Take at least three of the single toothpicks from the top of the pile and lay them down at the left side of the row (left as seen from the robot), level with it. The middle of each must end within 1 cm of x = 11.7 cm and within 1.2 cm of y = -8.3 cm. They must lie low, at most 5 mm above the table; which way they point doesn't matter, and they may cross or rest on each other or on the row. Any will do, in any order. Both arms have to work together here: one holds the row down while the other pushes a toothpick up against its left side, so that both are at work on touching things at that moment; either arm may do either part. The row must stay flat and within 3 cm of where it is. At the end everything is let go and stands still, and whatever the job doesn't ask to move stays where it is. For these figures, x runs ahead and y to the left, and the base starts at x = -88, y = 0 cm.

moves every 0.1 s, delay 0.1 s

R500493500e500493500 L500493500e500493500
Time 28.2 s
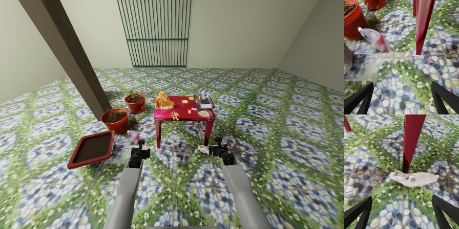C539 R587681362508560580599487500089e576653210 L439684361492562578599517497090e446653210 E500540

R502485500e501486500 L500486499e499486499
R502478501e501481500 L501479499e499481499
R502476501e501479500 L501476500e499479500
R502475501e501478500 L501475500e499478500
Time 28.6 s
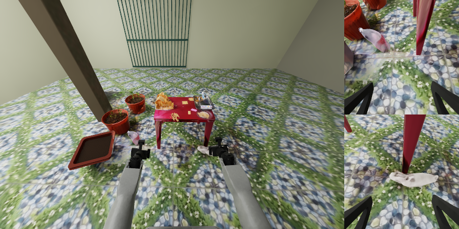C539 R587681362508560580599487500089e576653210 L439685361492563578599517497090e446653210 E500540

R502476501e501477500 L500475500e498477499
R502476500e501477500 L500475500e498477499
R502476500e501477500 L501476500e499477499
R502476501e501478500 L501476499e499478499
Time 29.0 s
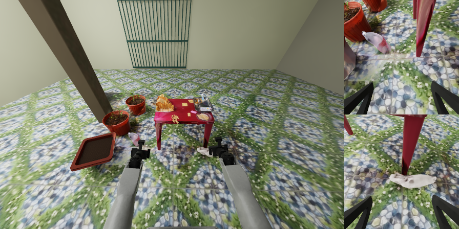C539 R587681362508560580599487500089e576653210 L439685361492562578599517497090e446653210 E500540

R502475501e501478501 L501476499e499478499
R502475501e501478500 L500476500e499478499
R502476501e501477500 L501475500e499477500
R502476501e501477500 L501475500e499477499
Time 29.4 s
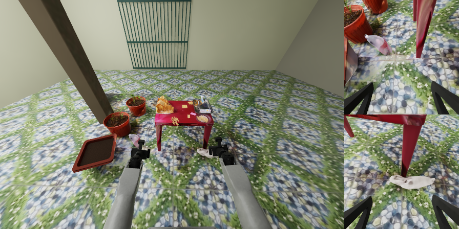C539 R587681362508560580599487500089e576653210 L439684361492562578599517497090e446653210 E500540

R502476500e501477500 L501476499e498477499
R502476500e501477500 L501476499e498477499
R502476501e501477500 L501476499e499477499
R502476501e501477500 L502476500e499478500
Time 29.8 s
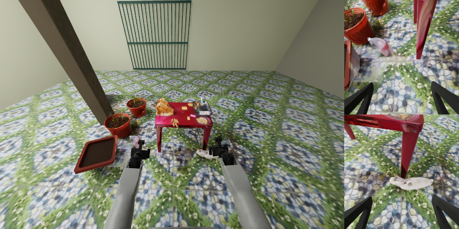C539 R587681362508560580599487500089e576653210 L439684361492562578599517497090e446653210 E500540

R502476501e501478500 L501476500e499478500
R502476500e501478500 L501476500e499478499
R502476500e501477500 L501476500e499477499
R502476501e501477500 L501476499e499477499
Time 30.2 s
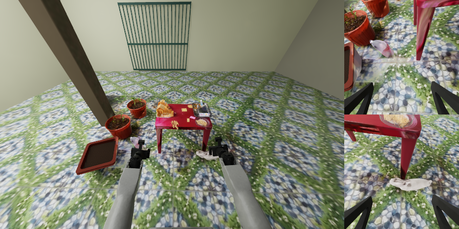C539 R587681362508560580599487500089e576653210 L439684361492562578599517497090e446653210 E500540

R502476501e501477500 L501476499e499477499
R502476501e501478500 L501476499e499478499
R502476500e501478500 L501476500e498478500
R502476500e501477500 L501476500e498477500
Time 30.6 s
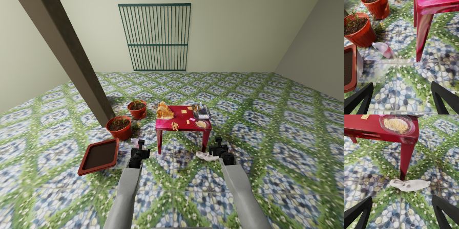C539 R587681362508560580599487500089e576653210 L439684361492562578599517497090e446653210 E500540

R502476501e501477500 L501476500e499477499
R502476501e501477500 L502476499e499477499
R502476501e501477500 L501476499e499477499
R502476501e501478500 L501476500e499477499
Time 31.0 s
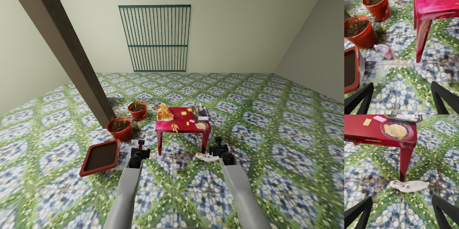C539 R587681362508560580599487500089e576653210 L439684361492562578599517497090e446653210 E500540

R502476500e501478500 L501476500e499478500
R502476500e501478500 L501476499e499478499
R502477500e501477500 L501477499e499477499
R502476501e501477500 L501476499e498477499
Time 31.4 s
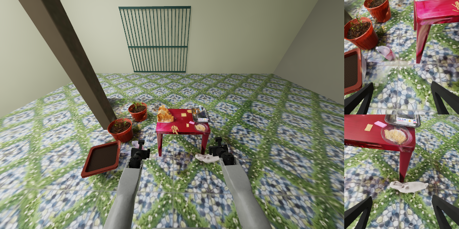C539 R587681362508560580599487500089e576653210 L439684361492562578599517497090e446653210 E500540

R502476500e501477500 L501476500e498477500
R501477500e501478500 L501476500e499477500
R501477500e501478500 L501476500e499478499
R502477500e501478500 L501476499e499477499
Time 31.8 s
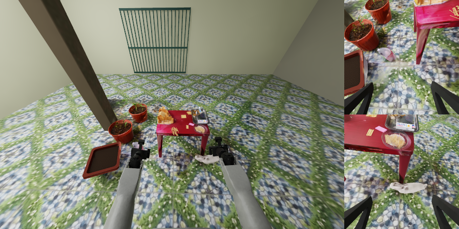C539 R587681362508560580599487500089e576653210 L439684361492562578599517497090e446653210 E500540

R501477500e500477500 L501477499e499477499
R501476500e500477500 L501476499e499477499
R502476501e501477500 L501476500e499477499
R502477501e501478500 L501476500e499478500
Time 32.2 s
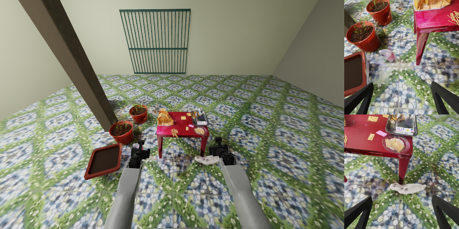C539 R587681362508560580599487500089e576653210 L439684361492562578599517497090e446653210 E500540

R502477500e501478500 L501476500e499478499
R501477500e501478500 L501476499e498477499
R501477500e501477500 L501476499e498477499
R501476500e501477500 L501476499e499477499
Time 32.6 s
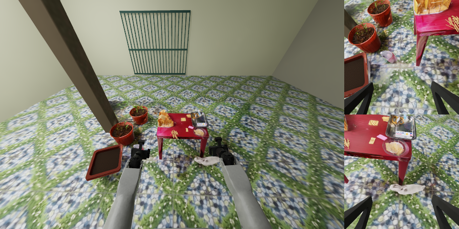C539 R587681362508560580599487500089e576654210 L439684361492562578599517497090e446653210 E500540

R501484500e500484500 L502483500e499484499
R501490501e500492500 L501490500e499491500
R502496500e501497500 L501495500e499497499
R502498500e501498500 L501497499e499498499
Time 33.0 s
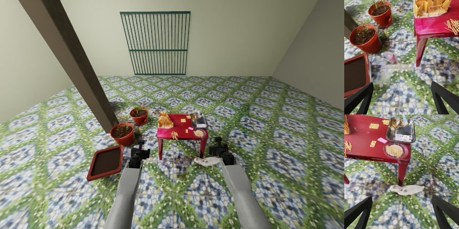C539 R587681362508559580599487500089e576653210 L439684361492562578599517497090e446653210 E500540

R501498500e501499500 L501498499e499499499
R501498500 L501498499
L501497500
L501497500
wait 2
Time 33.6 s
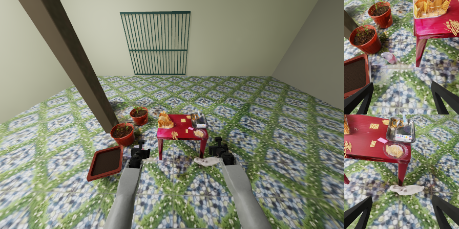C539 R587681362508559580599487500089e576653211 L439684361492562578599517497090e446653210 E500540

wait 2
B505499501
B509497501
B514496500
B518495500
B519494500
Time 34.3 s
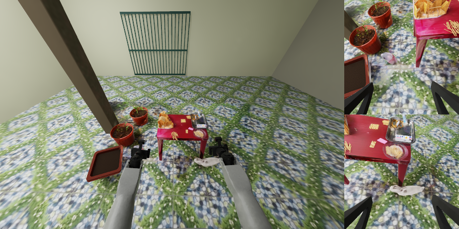C539 R587681362508559580599487500089e576653210 L439684361492562578599517497090e446653210 E500540

B519494500
B519493500
B519493500
B519493500
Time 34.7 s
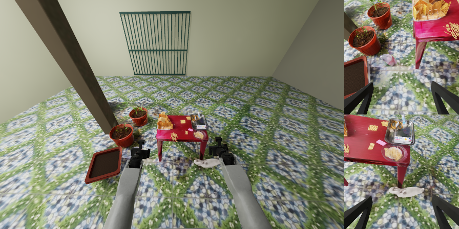C539 R587681362508559580599487500089e576653210 L439684361492562578599517497090e446653210 E500540

B520494500
B520494500
B520494500
B519494500
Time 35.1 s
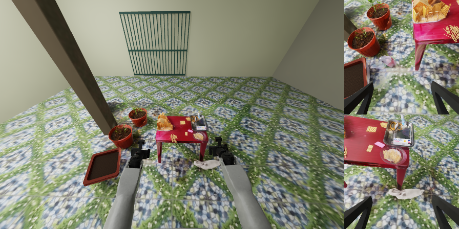C539 R587681362508559580599487500089e576653210 L439684361492562578599517497090e446653210 E500540

B519493500
B519493500
B519493500
B519494500
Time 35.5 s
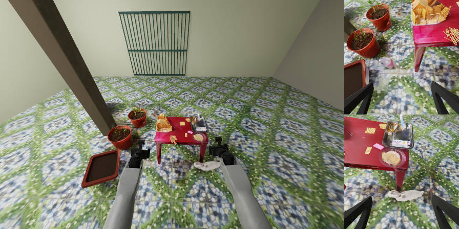C539 R587681362508559580599487500089e576653210 L439684361492562578599517497090e446653210 E500540

B519494500
B519494500
B519494500
B520493500
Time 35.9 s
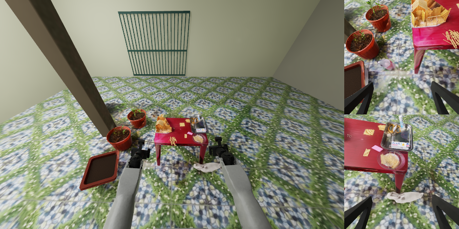C539 R587681362508559580599487500089e576653210 L439684361492562578599517497090e446653210 E500540

B520493500
B520493500
B519493500
B519494500
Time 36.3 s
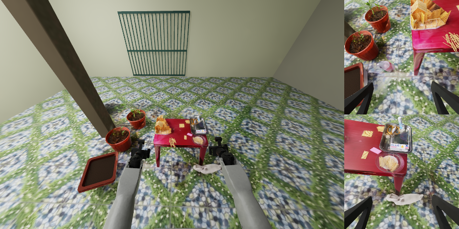C539 R587681362508559580599487500089e576653210 L439684361492562578599517497090e446653210 E500540

B519494500
B519494500
B519494500
B519493500
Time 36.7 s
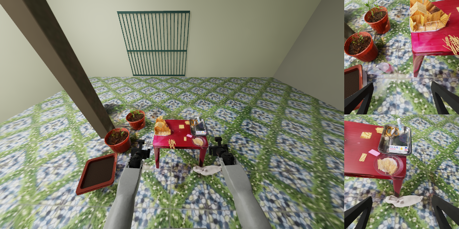C539 R587681362508559580599487500089e576653210 L439684361492562578599517497090e446653210 E500540

B519493500
B520493500
B520494501
B520494500
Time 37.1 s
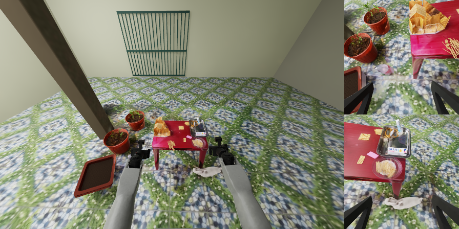C539 R587681362508559580599487500089e576653210 L439684361492562578599517497090e446653210 E500540

B519494500
B519493500
B519493500
B519493500
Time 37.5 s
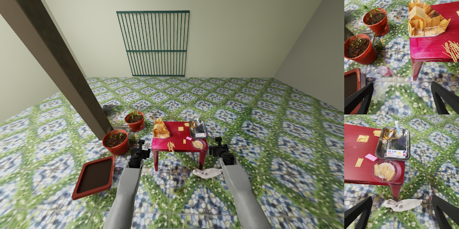C539 R587681362508559580599487500089e576653210 L439684361492562578599517497090e446653210 E500540

B519494500
B519494500
B519494500
B520494500
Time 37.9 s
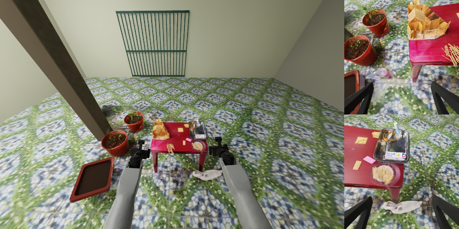C539 R587681362508559580599487500089e576653210 L439684361492562578599517497090e446653210 E500540

B520493500
B520493500
B519493500
B519493500
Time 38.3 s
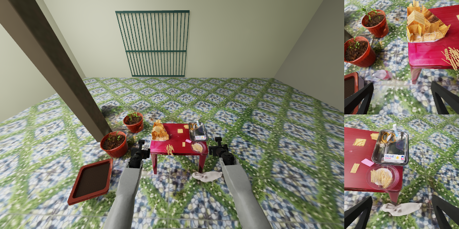C539 R587681362508559580599487500089e576653210 L439684361492562578599517497090e446653210 E500540

B519494500
B519494500
B519494500
B519494500
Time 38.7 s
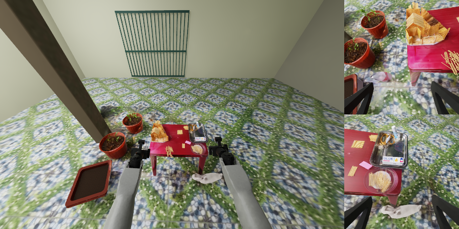C539 R587681362508559580599487500089e576653210 L439684361492562578599517497090e446653210 E500540

B519493500
B519493500
B520493500
B520494500
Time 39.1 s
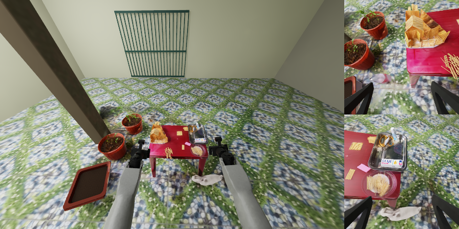C539 R587681362508559580599487500089e576653210 L439684361492562578599517497090e446653210 E500540

B520494500
B519494500
B519493500
B519493500
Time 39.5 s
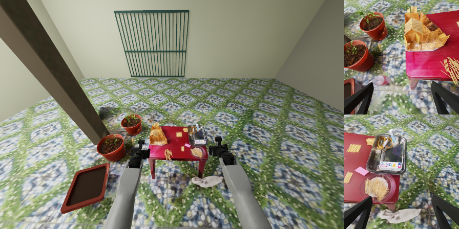C539 R587681362508559580599487500089e576653210 L439684361492562578599517497090e446653210 E500540

B519493500
B519494500
B519494500
B519494500
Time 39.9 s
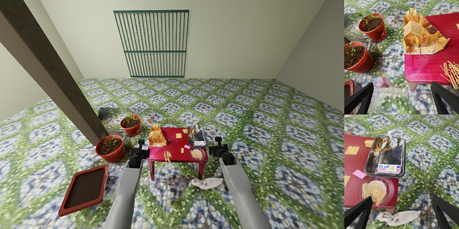C539 R587681362508559580599487500089e576653210 L439684361492562578599517497090e446653210 E500540

B520494500
B520493500
B520493500
B519493500
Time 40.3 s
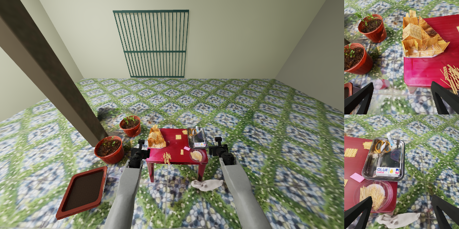C539 R587681362508559580599487500089e576653210 L439684361492562578599517497090e446653210 E500540

B519493500
B519494500
B519494500
B519494500
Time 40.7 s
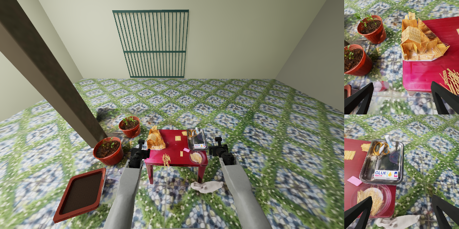C539 R587681362508559580599487500089e576653210 L439684361492562578599517497090e446653210 E500540

B519494500
B519493500
B520493500
B520493500
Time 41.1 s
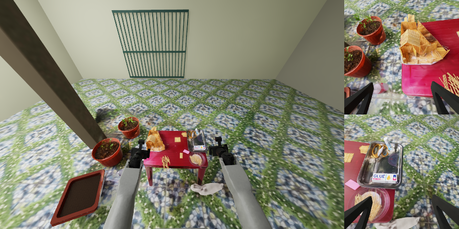C539 R587681362508559580599487500089e576653210 L439684361492562578599517497090e446653210 E500540

B520493500
B519494500
B519494500
B519494500
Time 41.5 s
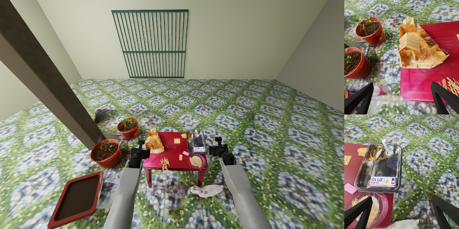C539 R587681362508559580599487500089e576653210 L439684361492562578599517497090e446653210 E500540

B519494500
B519493500
B519493500
B519493500
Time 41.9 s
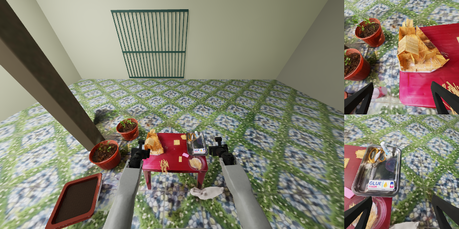C539 R587681362508559580599487500089e576653210 L439684361492562578599517497090e446653210 E500540

B520494500
B520494500
B520494500
B519494500
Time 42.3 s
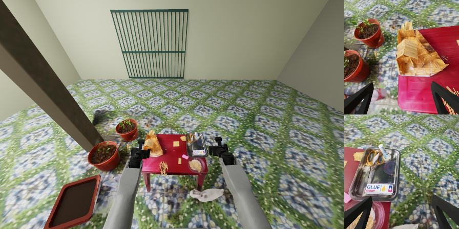C539 R587681362508559580599487500089e576653210 L439684361492562578599517497090e446653210 E500540

B519493500
B519493500
B519493500
B519493500
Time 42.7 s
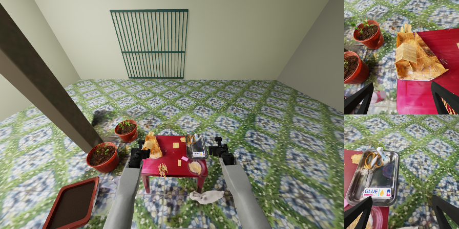C539 R587681362508559580599487500089e576653210 L439684361492562578599517497090e446653210 E500540

B519494500
B519494500
B515495500
B510496500
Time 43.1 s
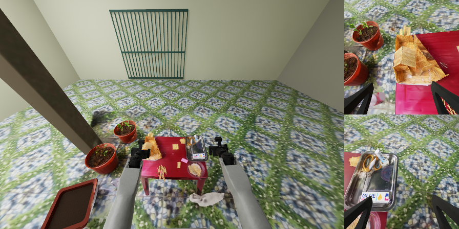C539 R587681362508559580599487500089e576653210 L439684361492562578599517497090e446653210 E500540

B506498500
hold
hold
hold
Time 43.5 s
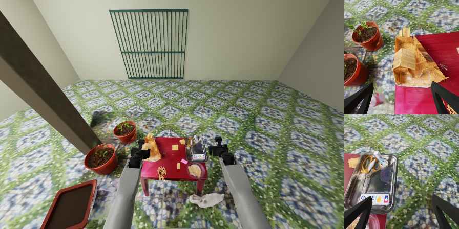C539 R587681362508559580599487500089e576653210 L439684361492562578599517497090e446653210 E500540

hold
L502499501e500499501
L508499504500500498500e498499503
L517500507500501496500e495498506
L527500511501502495500e492498510
L531500513501501494500e490497513
L534502513499500493500e487496516
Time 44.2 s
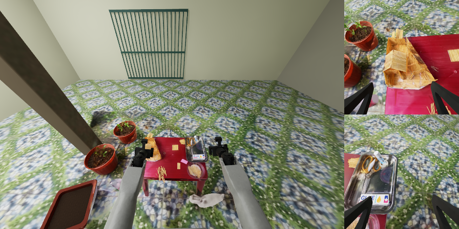C539 R587681362508559580599487500089e576653210 L448685363497562578599510496090e444653212 E500540

L537505511498501493500e485496518
L538509508497501493500e484495519
L535513504495500494500e483494520
L534518499492499494500e481493521
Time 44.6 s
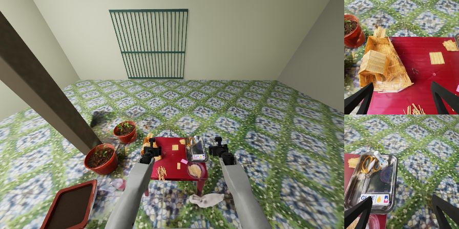C539 R587681362508559580599487500089e576653210 L464688366505566575600499495090e439652219 E500540

L530522495490498495500e481492522
L524525491489498497500e480491522
L517529486488498499500e480490521
L511531481486497500500e480490519
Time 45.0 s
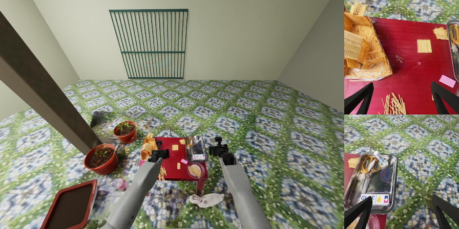C539 R587681362508559580599487500089e576653210 L479699361508576564600491498090e432649226 E500540

L505532478486497502500e480490518
L500530477486497503500e481489517
L494528476486496504500e482489515
L489525477487496504500e484490513
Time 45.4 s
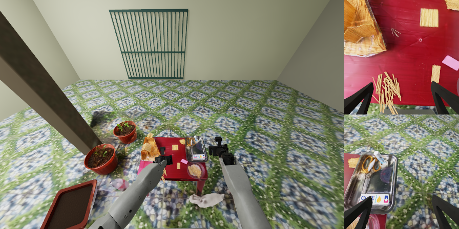C539 R587681362508559580599487500089e576653210 L483713349505588547600493504090e426646232 E500540

L488521479489497504500e485491511
L487517482491498504500e488492508
L489511487494498503500e491494506
L492506493496498502500e494495504
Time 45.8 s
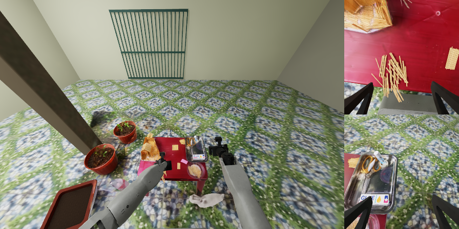C539 R587681362508559580599487500089e576653210 L480722340499594533600498508090e421644236 E500540

L495501498e497497503
L498499502
L498498502
L498499501
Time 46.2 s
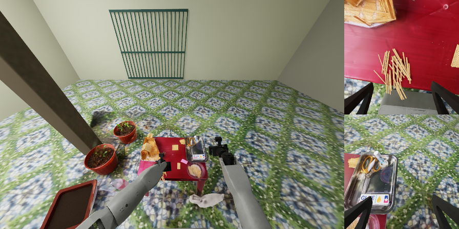C539 R587681362508559580599487500089e577653210 L479723339498595530600499510090e420643237 E500540

L499499501
L499499501
L499499501
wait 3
R493503496500497496460 L500503500498500500467
R486507491500494493460 L500508500496501499467
R473516483500489488460 L500510500494501498481
R469522478500486484460 L503510500494500498500
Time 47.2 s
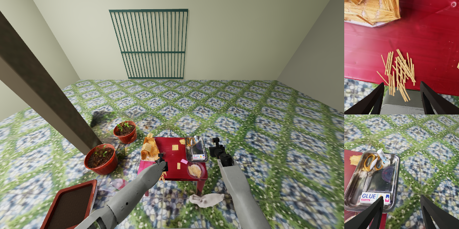C539 R582682361507559581598480506047e579653208 L477725339497596527600500510055e420643238 E500540

R466525476500485482461 L505509500494500498500
R468525477500485482477 L505509500494500498500e501494516
R469524480501485482500 L504509500494500498500e499492518
R469526481501485482500 L501508504494500498500
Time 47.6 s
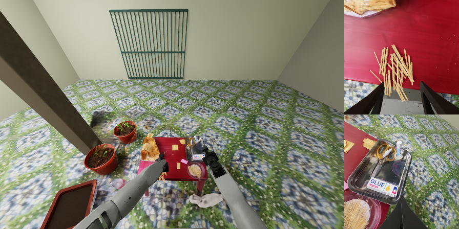C539 R567691352504557582587457525000e586652202 L479730338500598518600498509056e423642242 E500540

R469527482500486482500 L495508505495500499500
R468528483500486482500 L499509502494500498500
R468528486501485482500 L504509500494500498500e501492518
R469526489501485482500 L506509500494500497500e500490521
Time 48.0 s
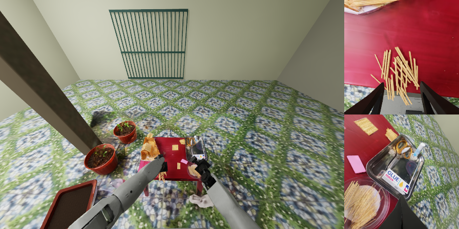C539 R552703344501556583566438541000e591650201 L477735338501600510599498510056e424641247 E500540

R471526491501486482500 L501507505495500498500
R470527492501486482500 L496506507495500499500
R469529492501486482500 L498507503496500500500
R470529493501486482500 L504507500e498491514
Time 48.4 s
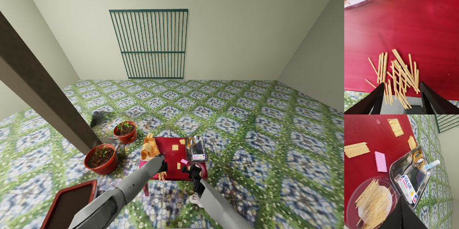C539 R538715339497555583539424552000e593650206 L476739339503600502599497510056e425638254 E500540

R472528495501487483500 L507505499e494490514
R473527497500487484500 L501501504
R477523499500489486500 L498501505
R479518500501491489500 L496505498
